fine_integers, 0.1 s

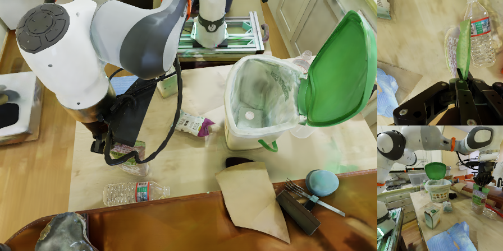R 681 -281 232, 0 0 -100, 97 -25 0, 6. Camera 923 -102 779, -46 0 -89, 1 100 -1
68135,-28057,23167,24777,19291,47,565

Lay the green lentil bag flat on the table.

68380,-28262,23697,24774,19293,23,38
